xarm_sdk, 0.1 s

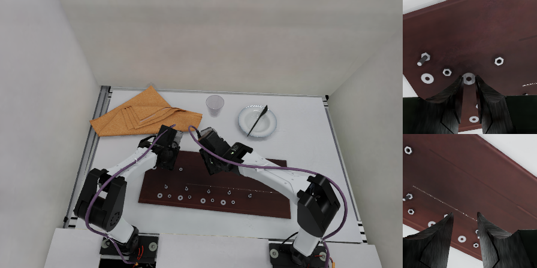R 283 11 121, 45 25 -86, 50 -87 1, 31. L 310 192 45, 38 -12 -92, -28 -96 1, 19. Camera -102 37 995, 51 3 -86, 5 -100 0
right.set_servo_cartesian([283.5, 11.3, 120.9, 179.6, -30.8, 30.1])
right.set_gripper_position(278)
left.set_servo_cartesian([310.0, 192.2, 44.9, 179.6, -23.5, -15.9])
left.set_gripper_position(168)

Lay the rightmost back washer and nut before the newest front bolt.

right.set_servo_cartesian([286.8, 35.6, 111.9, 179.7, -30.7, 33.3])
right.set_gripper_position(287)
left.set_servo_cartesian([295.9, 216.5, 84.1, 179.6, -24.1, -12.4])
left.set_gripper_position(54)
